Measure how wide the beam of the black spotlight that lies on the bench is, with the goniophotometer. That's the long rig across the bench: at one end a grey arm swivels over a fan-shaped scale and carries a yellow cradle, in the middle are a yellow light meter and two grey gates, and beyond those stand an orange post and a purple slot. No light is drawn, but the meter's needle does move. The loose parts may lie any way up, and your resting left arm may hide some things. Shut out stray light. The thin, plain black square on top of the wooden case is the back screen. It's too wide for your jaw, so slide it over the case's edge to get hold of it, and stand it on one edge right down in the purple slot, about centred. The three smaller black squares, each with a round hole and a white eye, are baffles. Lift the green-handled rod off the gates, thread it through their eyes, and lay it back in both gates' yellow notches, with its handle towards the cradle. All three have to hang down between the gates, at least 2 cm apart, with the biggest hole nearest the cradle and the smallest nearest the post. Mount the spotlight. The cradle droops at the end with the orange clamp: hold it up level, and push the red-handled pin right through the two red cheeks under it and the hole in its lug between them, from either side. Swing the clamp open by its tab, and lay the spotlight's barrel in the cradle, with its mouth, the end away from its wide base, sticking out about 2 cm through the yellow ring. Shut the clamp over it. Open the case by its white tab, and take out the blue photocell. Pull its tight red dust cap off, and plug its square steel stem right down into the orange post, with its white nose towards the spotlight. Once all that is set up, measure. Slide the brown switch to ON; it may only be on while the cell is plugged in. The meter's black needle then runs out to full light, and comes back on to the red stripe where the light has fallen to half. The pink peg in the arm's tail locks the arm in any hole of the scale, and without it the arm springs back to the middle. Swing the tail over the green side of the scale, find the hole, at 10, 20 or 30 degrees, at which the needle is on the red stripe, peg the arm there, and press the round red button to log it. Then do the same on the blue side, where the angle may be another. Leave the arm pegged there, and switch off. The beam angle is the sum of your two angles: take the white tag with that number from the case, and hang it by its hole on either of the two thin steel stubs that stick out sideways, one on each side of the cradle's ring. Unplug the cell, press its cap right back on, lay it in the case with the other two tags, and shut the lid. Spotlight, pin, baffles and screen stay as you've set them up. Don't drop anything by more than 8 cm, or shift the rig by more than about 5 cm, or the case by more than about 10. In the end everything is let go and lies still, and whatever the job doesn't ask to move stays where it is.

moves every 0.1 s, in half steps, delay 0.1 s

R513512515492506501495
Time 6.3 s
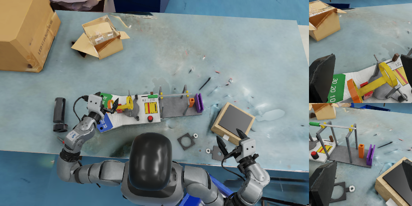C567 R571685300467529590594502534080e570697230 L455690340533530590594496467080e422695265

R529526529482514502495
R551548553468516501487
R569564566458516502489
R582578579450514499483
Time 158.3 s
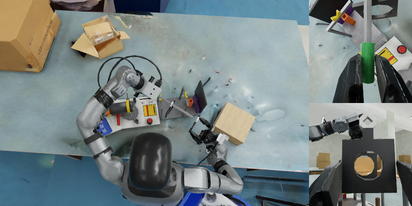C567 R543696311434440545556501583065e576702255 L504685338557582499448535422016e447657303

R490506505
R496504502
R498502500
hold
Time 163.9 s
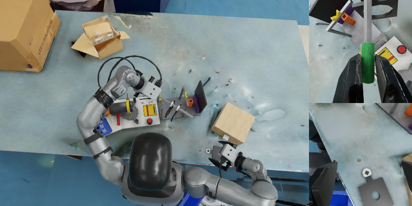C567 R567718287448575541551490585079e576652243 L504685338557583499448535422016e447657303

R556558495459480428500
R556558499461480429500
R554558499463478429500
R555550503470482437500
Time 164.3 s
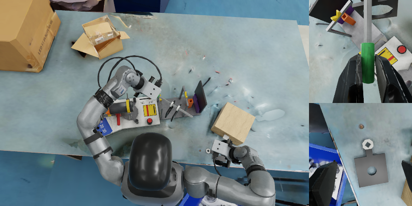C567 R573729287477596513534495594079e577652248 L504685338556583499448535422016e447657303

R553542503474484442500
R546530502482490456500
R540520500486494463500
R530508499494498476500
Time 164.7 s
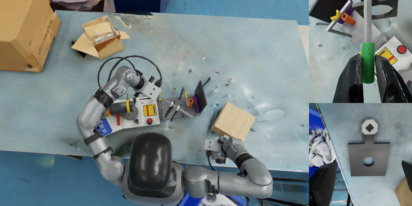C567 R577736287502600500524500597079e580656255 L504685338556583499448535422016e447657303

R524500498497502486500
R518496496499502494500
R514498497
R512498497
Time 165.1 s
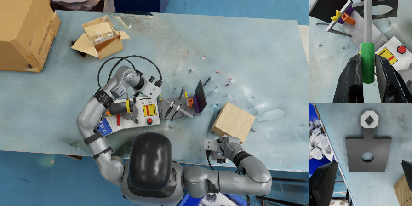C567 R578737287506600499523500597079e580657256 L504685338556583499448535422016e447657303

R514496497
R514496497
R514496497
R514496497
R514496499
R512498499
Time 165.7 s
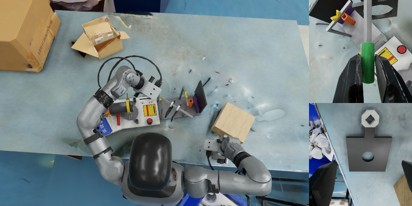C567 R579737287506600499523500597079e580657256 L504685338556583499448535422016e447657303

R512498499
R510498499
R510498499
R510498499
R510498499
R510498499
R510498499
R510498499
R508498499
R504500500
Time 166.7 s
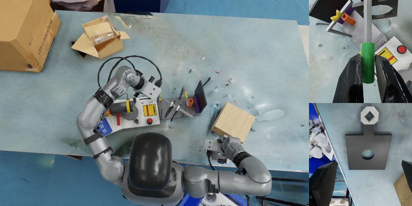C567 R580736287507600499523500597079e580657256 L504685338556583499448535422016e447657303

hold
hold
R506518497
R512534497502502498500
R514540497
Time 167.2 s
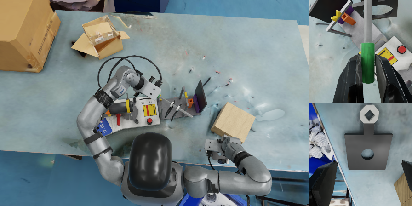C567 R580739287507600499523499597079e580658257 L504685338556583499448535422016e447657303

R510536495
R508528495
R506526495
R504516496
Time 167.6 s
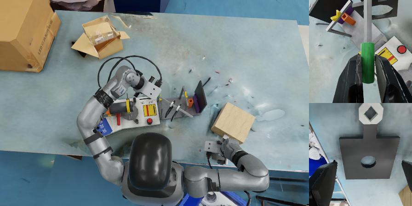C567 R582744287508600499524499597079e581661259 L504685338556583499448535422016e447657303

R502508496
R502504496500500500460
R502504496500500500460
R502502500502500500460
